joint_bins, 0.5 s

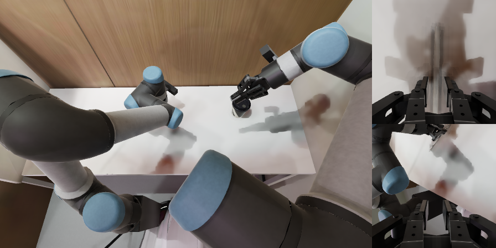R joints -217 -104 104 -54 -61 -56, 348 -193 342, -13 70 -71, 12 -70 -71, 20. L joints -212 -74 122 -139 -90 9, 476 108 30, 0 -1 -100, -66 -75 0, 20. Camera -14 -31 869, 45 2 -89, 0 -100 -2

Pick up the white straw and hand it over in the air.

128 128 128 128 128 128 62 128 130 128 125 128 128 60
